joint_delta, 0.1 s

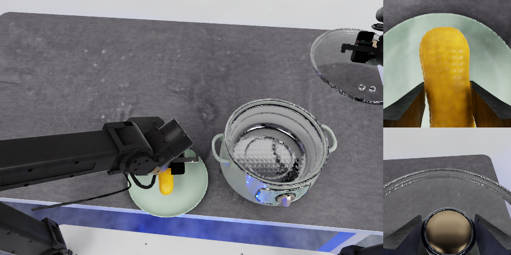R joints -5 82 76 -25 0 0, 436 -347 294, 85 -8 -52, -9 -100 0, 45. L joints -54 82 51 -38 -18 -55, 225 90 89, 45 -9 -89, 5 -99 12, 36. Camera -132 1 767, 56 4 -83, 8 -100 1

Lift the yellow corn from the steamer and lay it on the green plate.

R500500500500500500456 L500501498505501501464
